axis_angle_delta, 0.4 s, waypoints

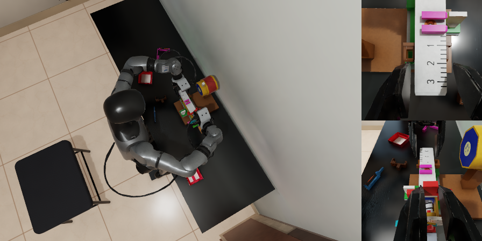R 308 -41 192, -4 88 -46, 100 4 0, 15. L 304 99 126, 2 -56 -83, -100 -4 1, 47. Camera 87 -322 1257, 12 25 -96, 90 -44 0

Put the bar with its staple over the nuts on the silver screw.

right position: 0.1 1.6 -1.7; rotation: -0.22 -0.60 -0.77 0.2; gripper: 0.0
left position: 0.1 0.9 2.1; rotation: -0.21 -0.74 -0.64 0.3; gripper: 4.7
